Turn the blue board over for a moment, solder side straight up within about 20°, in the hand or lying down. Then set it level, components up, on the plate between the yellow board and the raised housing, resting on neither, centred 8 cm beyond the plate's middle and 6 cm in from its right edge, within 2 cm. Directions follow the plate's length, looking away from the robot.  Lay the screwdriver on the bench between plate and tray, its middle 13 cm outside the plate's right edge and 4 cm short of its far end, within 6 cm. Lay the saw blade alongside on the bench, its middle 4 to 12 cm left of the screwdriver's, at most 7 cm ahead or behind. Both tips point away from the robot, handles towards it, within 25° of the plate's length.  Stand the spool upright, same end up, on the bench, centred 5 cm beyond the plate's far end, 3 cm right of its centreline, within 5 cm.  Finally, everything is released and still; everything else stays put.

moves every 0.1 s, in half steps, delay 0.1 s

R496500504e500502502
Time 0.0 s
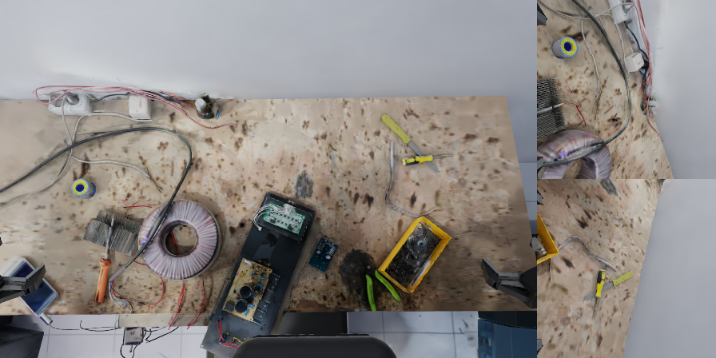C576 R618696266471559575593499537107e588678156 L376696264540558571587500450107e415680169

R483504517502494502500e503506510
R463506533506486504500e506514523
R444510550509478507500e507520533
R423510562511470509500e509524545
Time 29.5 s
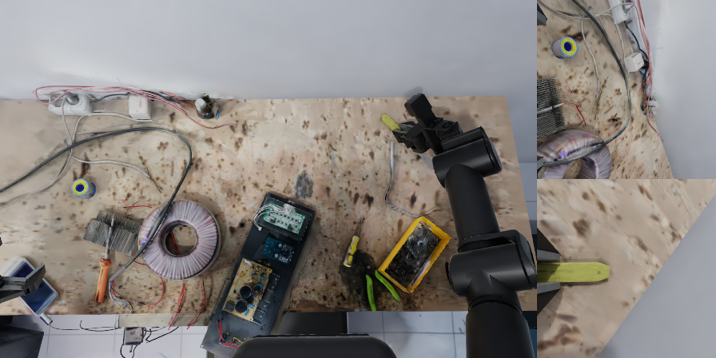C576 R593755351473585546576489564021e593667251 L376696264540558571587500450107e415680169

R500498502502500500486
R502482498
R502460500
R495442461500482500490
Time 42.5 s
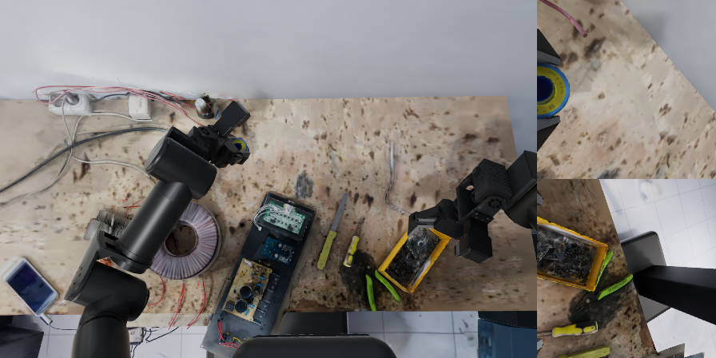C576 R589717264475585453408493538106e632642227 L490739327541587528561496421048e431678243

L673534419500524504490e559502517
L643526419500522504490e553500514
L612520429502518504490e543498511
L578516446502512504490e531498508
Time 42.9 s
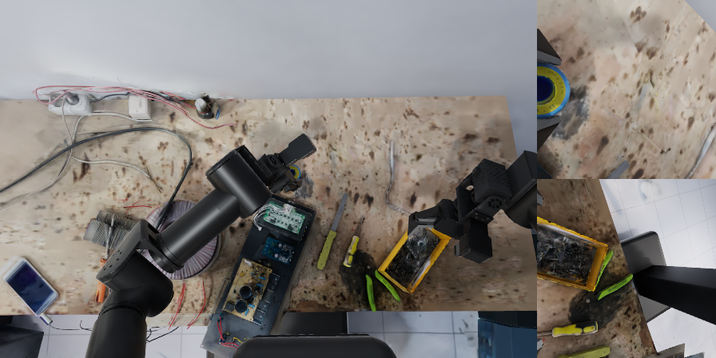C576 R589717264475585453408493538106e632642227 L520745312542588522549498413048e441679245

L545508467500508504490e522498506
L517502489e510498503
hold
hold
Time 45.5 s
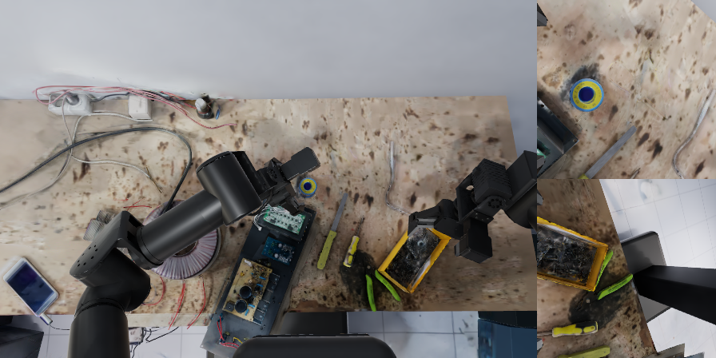C576 R589717264475585453408493538106e632642227 L511730303542588520546499411106e429673247

L455474488
L484494497
L500502496
hold
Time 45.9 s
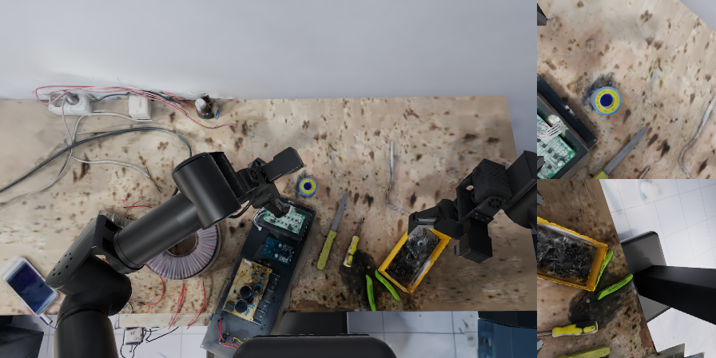C576 R589717264475585453408493538106e632642227 L505727302542588521546499411106e422672245

hold
hold
hold
hold
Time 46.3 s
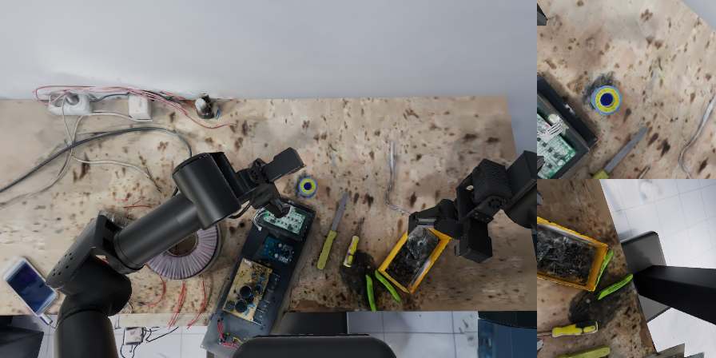C576 R589717264475585453408493538106e632642227 L505727302542588521546499411106e422672245

hold
hold
hold
hold
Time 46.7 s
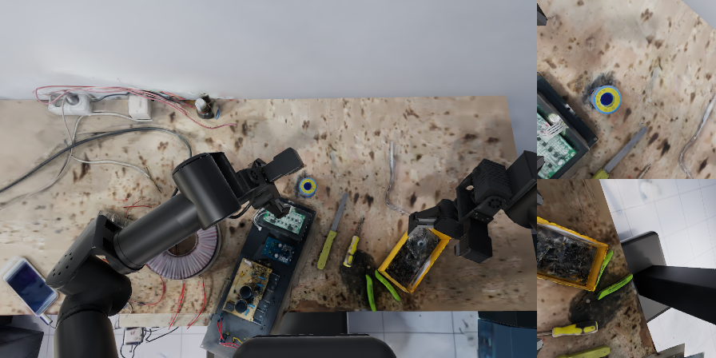C576 R589717264475585453408493538106e632642227 L505727302542588520546499411106e422672245

hold
hold
hold
hold
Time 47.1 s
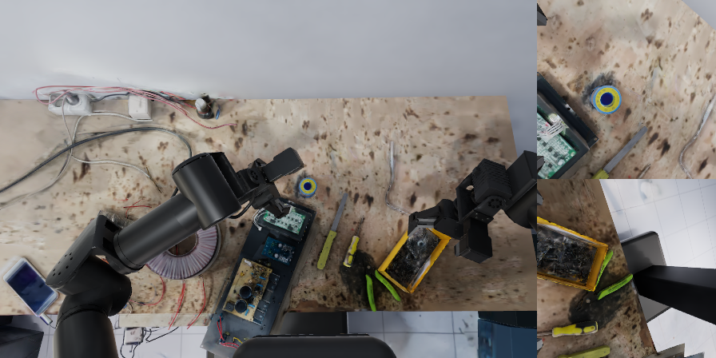C576 R589717264475585453408493538106e632642227 L505727302542588520546499411106e422672245

done
